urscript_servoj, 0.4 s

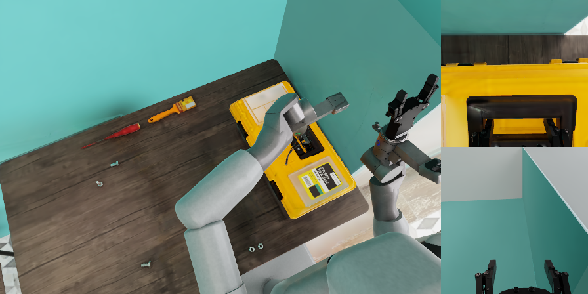R joints -3 12 10 -134 14 -33 0, 305 -286 591, 29 2 96, 5 -100 0, 70. L joints -101 -7 99 -64 -66 58 -39, 424 -198 204, 3 -36 -93, -100 -2 -2, 70. Camera 153 210 1118, 35 -16 -92, -42 -91 0
servoj([-0.0589, 0.2076, 0.1784, -2.3406, 0.2494, -0.5718, -0.0016]) # right
rq_move(0) # right
servoj([-1.7689, -0.1283, 1.7327, -1.1114, -1.1534, 1.0066, -0.6887]) # left
rq_move(1) # left

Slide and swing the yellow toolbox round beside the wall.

servoj([-1.7805, -0.1402, 1.7595, -1.1070, -1.2356, 0.9466, -0.6296]) # left
